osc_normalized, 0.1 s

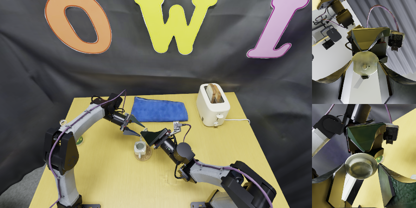R 273 -14 240, 74 65 19, 45 -25 -86, 54. L 295 15 229, -27 -87 -40, 70 -47 54, 42. Camera -105 -69 885, 65 1 -76, -1 -100 -2

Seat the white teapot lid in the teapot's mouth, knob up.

[0.000, 0.000, 0.000, 0.000, 0.000, 0.000, 0.68, -0.004, 0.001, -0.001, 0.000, 0.003, 0.006, 0.04]
